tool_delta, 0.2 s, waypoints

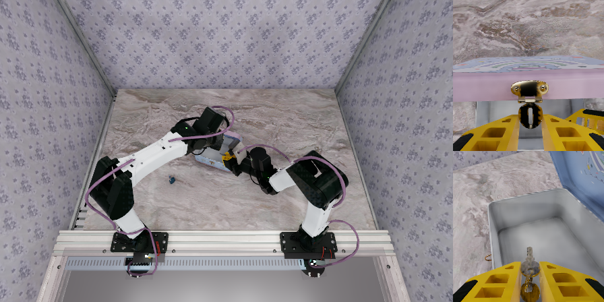R -2 866 479, -77 31 55, 59 6 80, 13. L -43 774 516, 23 79 58, 93 0 -37, 17. Camera 945, 0 86 50, 100 0 0

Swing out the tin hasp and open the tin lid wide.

R485501500499494502487 L499499504501500500498
